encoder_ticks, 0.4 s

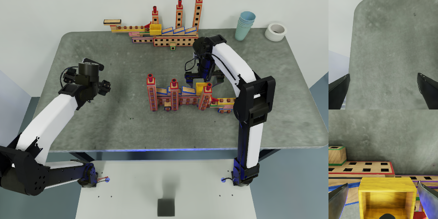R joints 20 117 108 -79 0 18, 382 -172 111, 0 0 -100, 2 -100 0, 85. L joints -14 72 55 -26 -33 18, 364 315 191, 70 38 -60, -4 -82 -57, 85. Camera -125 -9 823, 48 1 -88, -1 -100 -1
2274,3380,3279,1153,2050,2254,85,1894,2869,2679,1750,1675,2250,85

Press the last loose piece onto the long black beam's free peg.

2267,3377,3284,1149,2049,2254,86,1894,2869,2679,1750,1675,2250,86
